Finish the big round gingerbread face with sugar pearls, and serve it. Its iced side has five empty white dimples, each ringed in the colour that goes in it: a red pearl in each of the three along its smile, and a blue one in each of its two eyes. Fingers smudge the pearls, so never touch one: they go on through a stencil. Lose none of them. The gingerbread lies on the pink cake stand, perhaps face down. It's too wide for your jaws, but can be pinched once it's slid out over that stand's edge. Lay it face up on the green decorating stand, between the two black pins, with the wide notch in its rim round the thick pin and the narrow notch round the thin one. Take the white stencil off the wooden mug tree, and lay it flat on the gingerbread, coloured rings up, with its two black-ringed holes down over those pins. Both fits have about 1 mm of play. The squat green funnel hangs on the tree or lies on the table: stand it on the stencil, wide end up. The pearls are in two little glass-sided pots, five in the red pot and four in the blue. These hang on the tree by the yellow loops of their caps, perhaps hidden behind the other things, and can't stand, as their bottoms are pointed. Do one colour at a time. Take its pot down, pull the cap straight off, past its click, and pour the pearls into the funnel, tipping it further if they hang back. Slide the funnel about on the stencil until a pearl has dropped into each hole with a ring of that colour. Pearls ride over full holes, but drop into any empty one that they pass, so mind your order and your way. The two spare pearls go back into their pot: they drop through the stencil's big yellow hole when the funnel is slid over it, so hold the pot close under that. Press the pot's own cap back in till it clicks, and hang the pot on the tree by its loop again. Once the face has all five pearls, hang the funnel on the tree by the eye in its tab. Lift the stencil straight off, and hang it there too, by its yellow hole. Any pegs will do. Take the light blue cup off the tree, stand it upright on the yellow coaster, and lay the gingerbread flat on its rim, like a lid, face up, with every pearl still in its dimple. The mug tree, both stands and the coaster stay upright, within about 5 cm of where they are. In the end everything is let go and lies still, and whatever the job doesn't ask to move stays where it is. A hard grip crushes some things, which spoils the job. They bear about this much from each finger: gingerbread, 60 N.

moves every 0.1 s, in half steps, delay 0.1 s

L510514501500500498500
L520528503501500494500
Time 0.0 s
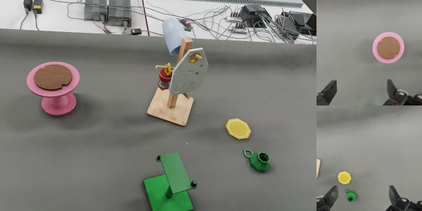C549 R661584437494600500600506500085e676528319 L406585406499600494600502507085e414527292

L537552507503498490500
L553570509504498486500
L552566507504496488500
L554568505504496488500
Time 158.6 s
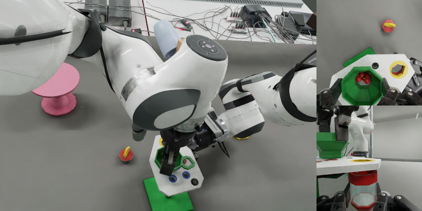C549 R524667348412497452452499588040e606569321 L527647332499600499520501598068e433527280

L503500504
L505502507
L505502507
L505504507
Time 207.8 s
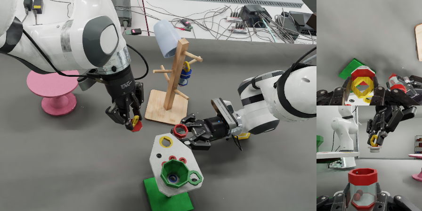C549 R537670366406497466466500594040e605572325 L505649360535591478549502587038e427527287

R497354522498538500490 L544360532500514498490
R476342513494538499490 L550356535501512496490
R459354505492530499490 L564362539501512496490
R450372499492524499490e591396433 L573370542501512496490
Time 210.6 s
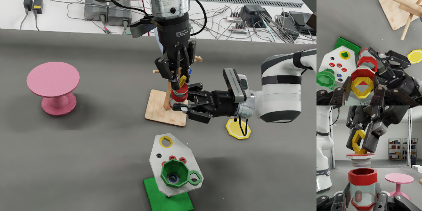C549 R529635373400497492492500600040e623545305 L532618372530591472563503578038e434534302

L502492502
L498492498
L495494493
L495498491
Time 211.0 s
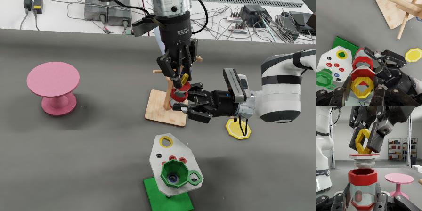C549 R529635373400497492492500600040e623545305 L534618374531591472563502577038e434535304

L493498491
L495498491
L495498493
L497498496
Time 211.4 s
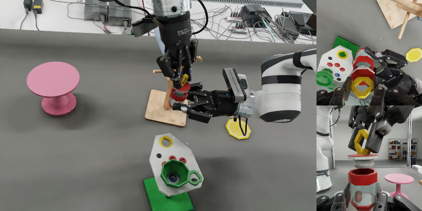C549 R529634373400497492492500600040e623545305 L534618374531591472564502577038e434535304

L497498496
L497498496
L496498497
L496498497
L496498497
L496498497
L496498497
L496500497
L496502497
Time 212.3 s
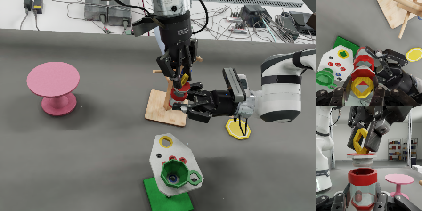C549 R529634373400497491491500600040e623545305 L533617373531591471564502577038e434534304

hold
hold
hold
L499500504
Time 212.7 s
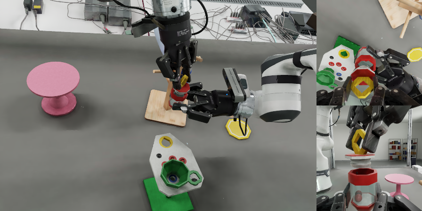C549 R529634373400497492492500600040e623545305 L533617373531591471564503577038e434534303

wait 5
L502502502
L504502503
L504504503
L504504503
L504504503
L504506503
L506506503502502500490
L506508503
L506508503
L506508503
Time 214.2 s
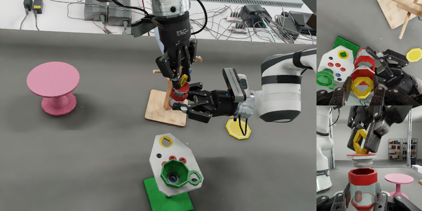C549 R529634373400497492492500600040e623545305 L533618373531591472564502577038e434534303

L506508503
L506508503
L506508503
L506510503
L506510503
L506510503
L506510503
L506510503
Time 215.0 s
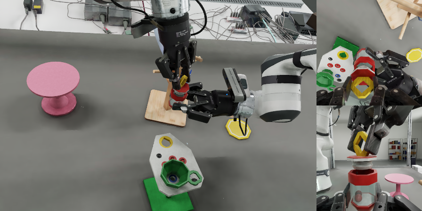C549 R529634373400497492492500600040e623545305 L533618373531591472564502577038e434534303

L506510503
L504508503
L503508504
L501508504
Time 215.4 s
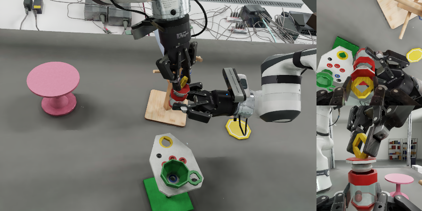C549 R529634373400497492492500600040e623545305 L533619373531591472564502577038e434534304

L501508504
L501508504
L501506504
L502506502
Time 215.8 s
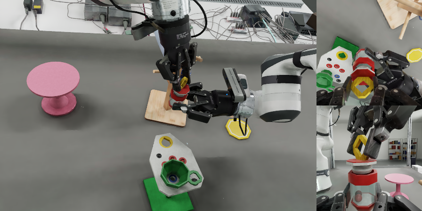C549 R529634373400497492492500600040e623545305 L534620373531591472564502577038e434535304

L502506502
L500506502
L500504502
L500504502
hold
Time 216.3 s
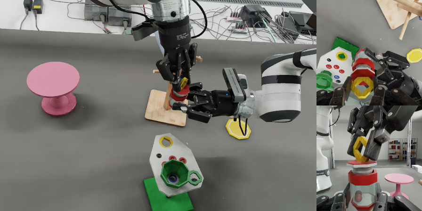C549 R529634373400497492492500600040e623545305 L534620374531591472564502577038e434535304

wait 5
L502504500
L502508500
L502512500
L500514498
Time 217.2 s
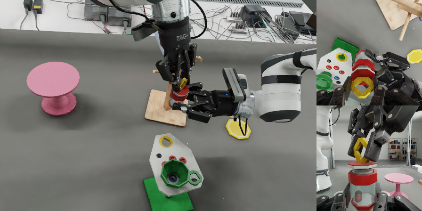C549 R529635373400497492492500600040e623545305 L533621374530591472564502577038e434535304

R498498498 L500516498
R498496498 L501518496
R498496498 L500516498
R500496498 L500518498
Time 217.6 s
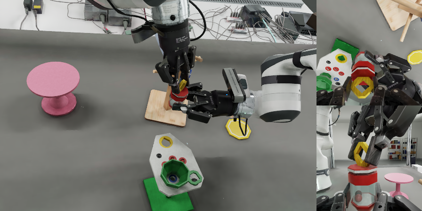C549 R529635373400497492492500600040e623545305 L533623374530591472564502577038e434535305

R500496498 L501518496
R500496498 L501518496500500498490
R500496498 L501518496
R498494498 L501518496
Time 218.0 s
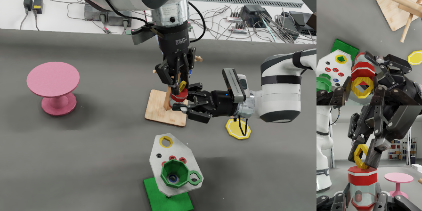C549 R529635373400498492492500600040e623545305 L533624374530591472564502577038e434535305

R498494498 L498516498
R498492498 L498516498
R498492498 L498516498
R498492498 L498516498
R498492500 L498516498
R498492498 L498516498
R498492498 L498516498
R498492500 L498516498
R498492498 L498516498
R498492498 L498516498
R498492500 L498516498
R498492500 L498516498
R498492500 L498516498
R498492500 L498516498
R498492500 L498516498
R498492500 L498516498
R498492500500498502524 L498516498
R498492500500498502523 L498516498
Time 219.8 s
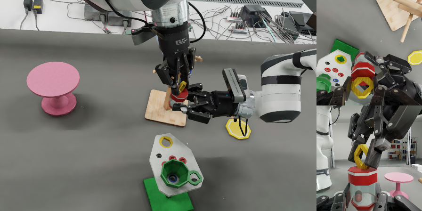C549 R529635373400498492492500600040e623545305 L533624374530591472564502577038e434535305

R498492500500498502523 L498516498
R500498502500500500519 L498514498
R509522509499504494507 L499506496
R515534508499504490500 L501498496
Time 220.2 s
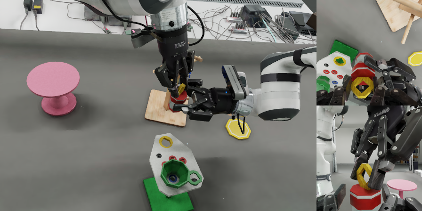C549 R527630372401493490490500599063e624545306 L533626374530591472564502577038e435535305

R515536508499504490500 L500492498
R512530502499502492500 L500492498
R508522499 L500492498
R502514498 L500492498
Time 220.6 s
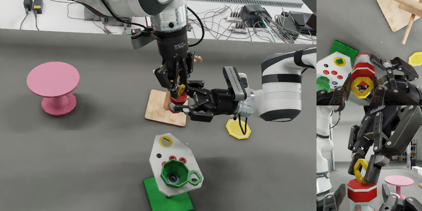C549 R528633373400496492492501600064e624544306 L533627374530591472564502577038e435535305

R498510498 L500492498
R496506497 L500492498
R496506497 L498492498
R496504499 L498492500
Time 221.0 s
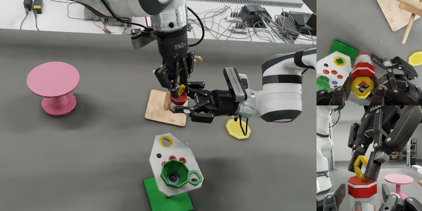C549 R529634373400497492492501600064e624545306 L534627373531591472564502577038e435535305

R496504499 L498494500
R496502499 L496496499
R512500502 L496498499
R526500501 L496500499
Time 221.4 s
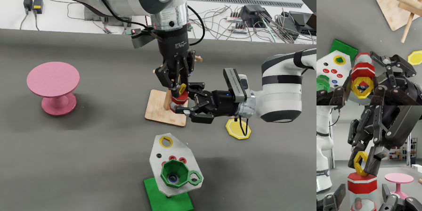C549 R529635373400497492492501600064e624545306 L534626373531591472564501577038e435535305

R546498504 L496502499
R562496506 L496502499
R580494506 L496502497
R592490504 L498502498
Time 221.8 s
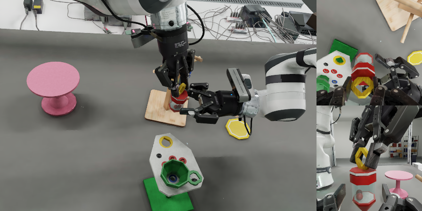C549 R534636374400500491491501600064e624545306 L534626374531591473564501577038e434535305

R589488501501502506500 L499502496
R583484501501502508500 L499502496
R555480497503502508500e519486507 L492504503498492500490
R533478494503502508500e516488500 L483508510500482500490
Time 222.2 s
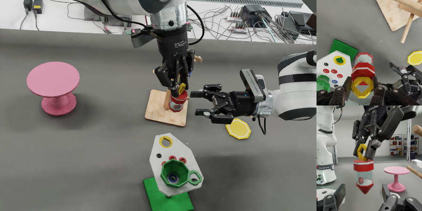C549 R545638375400501490490502600064e625544308 L534626374531591472564501577038e434535305

R517480490505502509500 L469514522500462502490
R510484487505502507500 L455520533501446504490
R508484485505502507500 L447522535501432504490
R508486487505502507500 L441520535503426506490
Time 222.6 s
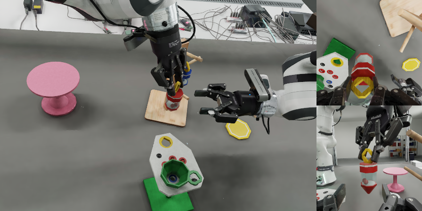C549 R547637376400500491491502600064e626544308 L530628377536590476551503586038e433534303

R509486491503502506500e500500486 L439518532503424506490
R507486495501502504500e496502485 L440514528503422506490
R504490501 L442512527501422506490
R499494504 L444512527501422504490
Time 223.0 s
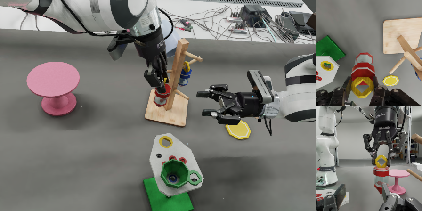C549 R549635374401498490490501599064e626543307 L522631383540591491516503599038e430531297

R497498506 L441518535501422504490
R497500508 L438524544501422504490
R497502506e483514488 L437532550501430504490
R497502504e482514486 L440536557501436504490
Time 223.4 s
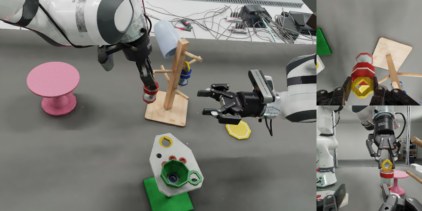C549 R549635374400497491491500600064e626543306 L515634388539592504481504598038e429529292

R498506500 L457528553503452506490
R498510500 L478520548503464506490
R498508502 L505510541503476504490
R499506504 L525506538504486503490
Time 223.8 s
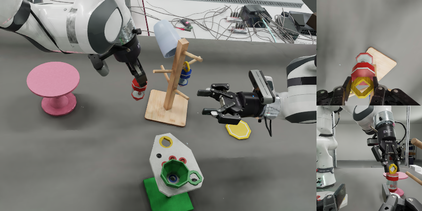C549 R549634374400497492492499600064e625544305 L506639395535593515454503589038e428529292

R499502504 L538506537502492500490
R497500504e487510490 L547504538
R496498501e489508491 L544506534
R496498499 L539508529
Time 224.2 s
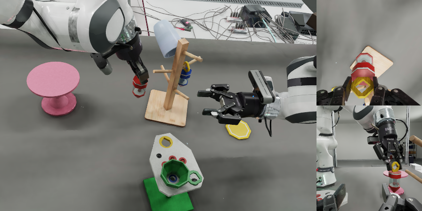C549 R549635374400497491491500600064e623545304 L507638397534593516451503587038e428529294

L531508524
L526508519
L524506519
R499498504 L524506517
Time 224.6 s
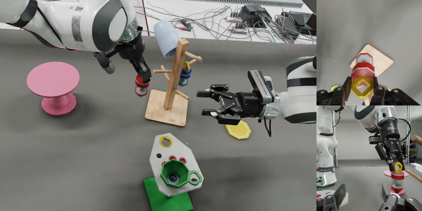C549 R549635374400498491491500600064e622546303 L508638399534593516451503587038e429530296

L522506517
L516506514
L507504511
L499502506
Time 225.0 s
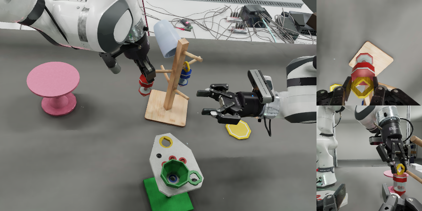C549 R548635374400497491491500600064e622546303 L512639400534593517450503587038e430531298

L496498501
L496496497
L497496496
L497496496
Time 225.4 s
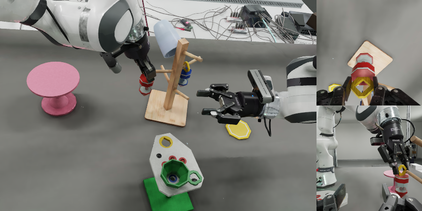C549 R548635374400497491491500600064e622546303 L512640401534593517450503587038e430531299

L497496496
L497496496
L497496496
L497496496
L497496496
L497496496
L497496496
L497496496
L497498496
L497500496
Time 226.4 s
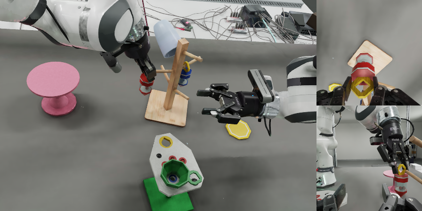C549 R549635375400497491491500600064e622546303 L512639401534592517450502587038e430531299

L497502494
L497504494
L497502496
hold
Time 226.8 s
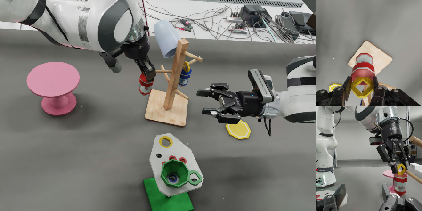C549 R549635375400497491491500600064e622546303 L511639401534593517450502587038e430531298

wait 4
L502500502
L505500505
L507500505500500502490
L509500507
L511498508
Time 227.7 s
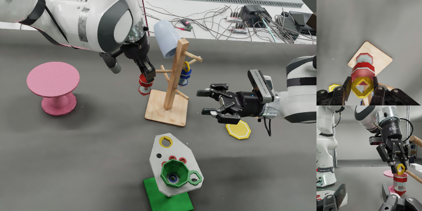C549 R549635374400497491491501600064e622546303 L511639401533593517450502587038e430531298

L515498510
L514498514498502502490
L516498516
L516498516
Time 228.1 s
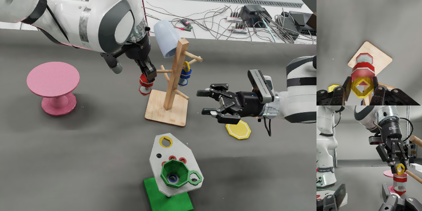C549 R549635374400497491491501600064e622546303 L512639400533593518450501586038e430531298

L518502518
L518504516
L520506519
L518508518496502501490
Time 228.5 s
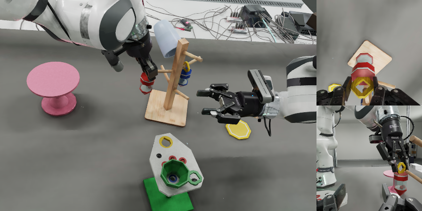C549 R549635374400497491491501600064e622546303 L512637401532593518450501587038e430531298

L518510518
L518512518
L520514519
L520514519
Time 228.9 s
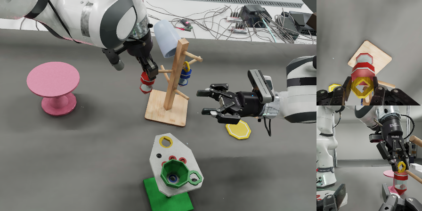C549 R549635374400497491491501600064e622546303 L512637401531593517450501587038e430531298

L521516521
L521516521
L519516521
L519514521
L519514521
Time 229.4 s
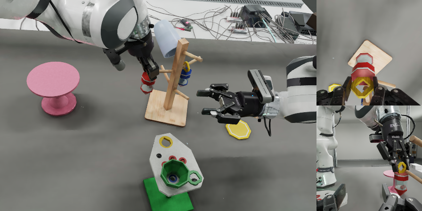C549 R549635374400497491491501600064e622546303 L513637401531593517450501587038e430531298

L519514521
L519514521
L520514519
L518512516
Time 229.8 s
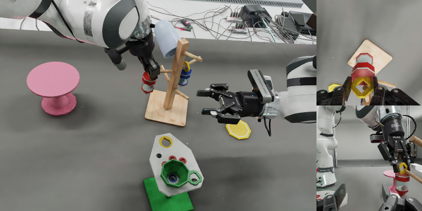C549 R549635374400497491491501600064e622546303 L514638402531593517450501587038e431532299

L516510514
L514508514
L512508514
L512508514
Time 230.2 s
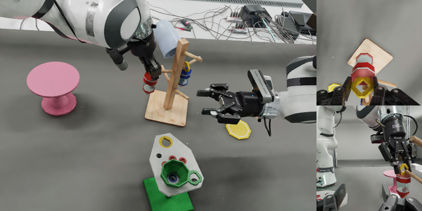C549 R549635375400497491491501600064e622546303 L515638402531593517450501587038e431532300

L512508514
L514508514
L512508514
L511508511
L507504507
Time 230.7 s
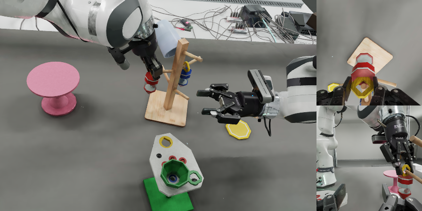C549 R549635375400497491491501600064e622546303 L516639404532594516450502587038e432533302

L507502505
L505500505
L506502503
L505502505
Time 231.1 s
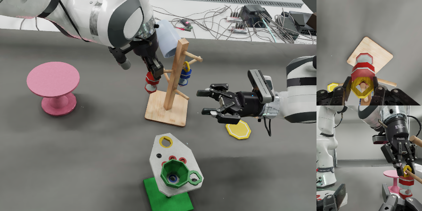C549 R549635375400497491491501600064e622546303 L517639404532594516450502587038e432534303

L505502505
L505502505
L505502505
L505504505
L505504505
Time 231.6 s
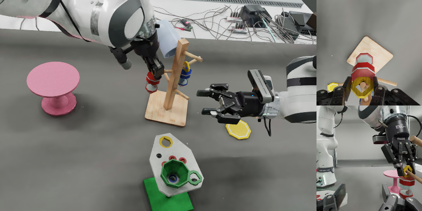C549 R549635375400497491491501600064e622546303 L517639404532594516450502587038e432534303

L505504505
L506502503
L506502503e510502499
L506500503
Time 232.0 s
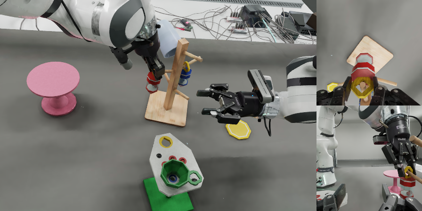C549 R549635375400497491491501600064e622546303 L518640405532594516451502587038e433534304

L506500503
L506498499
L506500499
L504500499
